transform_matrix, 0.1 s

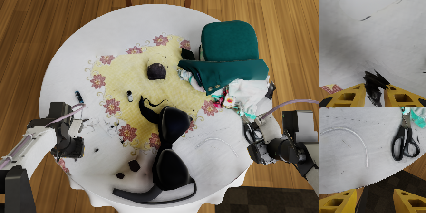R 286 -263 153, 36 18 -92, 43 -90 0, 38. L 274 332 31, 4 0 -100, 1 -100 0, 18. Camera 32 34 904, 45 1 -90, 5 -100 1
right matrix: 0.825 0.434 0.362 0.286 0.397 -0.901 0.177 -0.263 0.403 -0.002 -0.915 0.153; gripper: 0.038
left matrix: 0.999 0.009 0.040 0.274 0.009 -1.000 0.003 0.332 0.041 -0.002 -0.999 0.031; gripper: 0.018

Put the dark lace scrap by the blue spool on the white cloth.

right matrix: 0.824 0.433 0.364 0.286 0.396 -0.901 0.175 -0.263 0.404 0.000 -0.915 0.153; gripper: 0.039
left matrix: 1.000 0.009 -0.011 0.263 0.009 -1.000 -0.001 0.330 -0.011 0.001 -1.000 0.013; gripper: 0.032
